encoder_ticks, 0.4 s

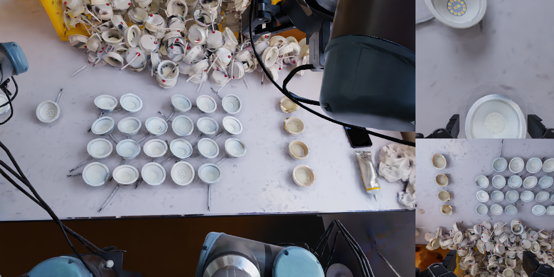R joints 76 -123 93 -87 -83 -12, 350 -160 527, 45 1 -89, 0 100 1, 87. L joints 111 -59 98 -129 -90 -44, 539 584 24, 1 0 -100, -90 43 -1, 88. Camera 1 3 861, 44 -10 -89, -5 -100 8
2912,654,3106,1064,1100,1907,87,3309,1375,3162,578,1025,1548,88

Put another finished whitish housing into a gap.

2912,654,3106,1064,1100,1907,87,3311,1378,3162,579,1021,1550,47
